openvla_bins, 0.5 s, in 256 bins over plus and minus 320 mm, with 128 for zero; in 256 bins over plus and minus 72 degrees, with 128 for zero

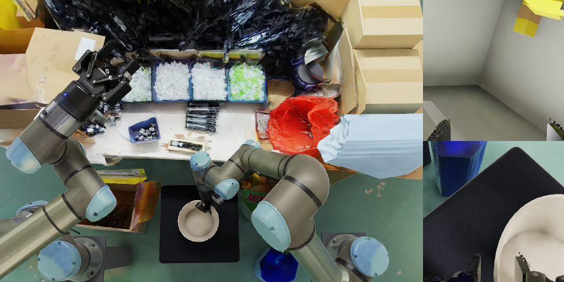R 5 278 1521, 14 68 72, -72 57 -40, 34. L -187 -191 794, 67 -74 6, -67 -57 47, 87. Camera 1396, 0 -29 -96

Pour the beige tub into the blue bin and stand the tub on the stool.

122 99 99 128 128 127 221 128 128 128 128 128 128 255
